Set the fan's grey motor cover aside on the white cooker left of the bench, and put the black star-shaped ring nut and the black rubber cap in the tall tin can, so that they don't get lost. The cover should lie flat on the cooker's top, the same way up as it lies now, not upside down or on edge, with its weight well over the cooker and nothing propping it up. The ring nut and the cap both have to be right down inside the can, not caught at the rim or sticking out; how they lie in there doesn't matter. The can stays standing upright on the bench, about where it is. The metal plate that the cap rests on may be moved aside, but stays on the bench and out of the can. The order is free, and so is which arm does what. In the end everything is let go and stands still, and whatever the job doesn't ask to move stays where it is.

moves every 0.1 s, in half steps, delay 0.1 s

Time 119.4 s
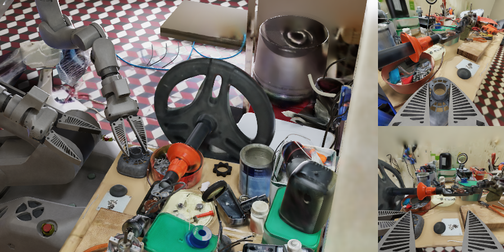C536 R431766586588539474470504405119e284710651 L459792611533556424409499459044e391757746

L499498498500500500488
L499498498500500500488
L500498500500500500488
L500498500499500498494
L500500500499500498494
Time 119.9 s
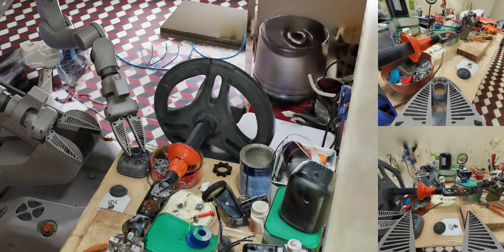C536 R431766586588539474470504405119e284710651 L459792611533556424409499459035e391757745

L500500500500500500494
L500500500500500500504
hold
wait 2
L499480502
L499460504
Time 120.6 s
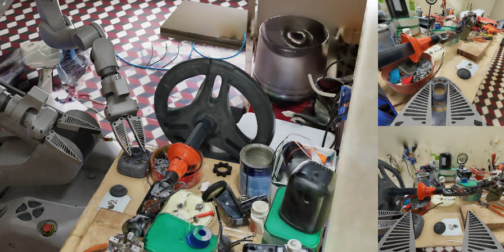C536 R431766586588539474470504405119e284710651 L459791611534556424409500459035e391757746

L490434522
L482416537500498500500
L465438578500494500500
L447468608500492500500
L430500626503490503500
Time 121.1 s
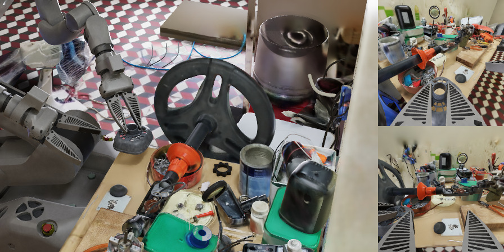C536 R431766586588539474470504405119e284710651 L456775622537554425410500456035e386754751

L424506626501490504500
L437512630501488504500
L442516631502486506500
L460518629500482506500
L477518630498478507500
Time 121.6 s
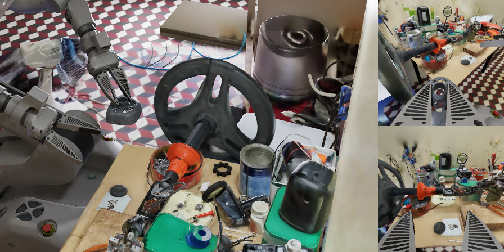C536 R431766586588539474470504405119e284710651 L447774656547554431416502445035e351732773

L499520632500474506500
L513522632500472506500
L537522627499470504500e432456456
L555522623499468504500e456494453
L582522603497470503500
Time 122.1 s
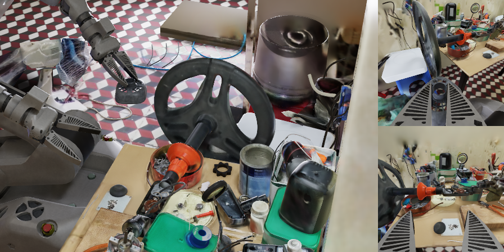C536 R431766586588539474470504405119e284710651 L453778688561556443431501428035e327712771

L603524583498472501500
L623524548498476499500
L637522523498480499500
L642520492498486499500
L642518473499488498500
